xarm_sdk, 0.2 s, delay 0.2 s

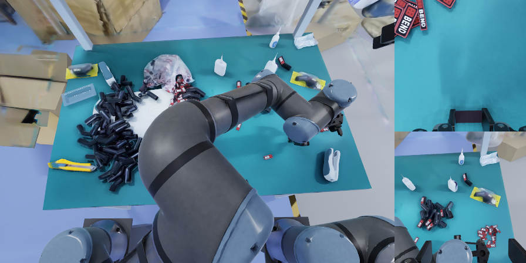R 395 -395 462, 49 1 -87, 3 -100 1, 88. L 375 -375 12, 0 -1 -100, -100 -7 0, 33. Camera 82 -2 761, 39 0 -92, -1 -100 0
right.set_servo_cartesian([394.7, -394.9, 462.3, 179.6, -29.1, 1.7])
right.set_gripper_position(850)
left.set_servo_cartesian([375.0, -374.9, 12.1, 179.9, -0.5, -86.0])
left.set_gripper_position(321)

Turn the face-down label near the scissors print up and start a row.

right.set_servo_cartesian([394.8, -394.9, 462.4, 179.6, -29.1, 1.7])
left.set_servo_cartesian([372.6, -371.1, 30.0, 179.8, -0.4, -84.3])
left.set_gripper_position(0)
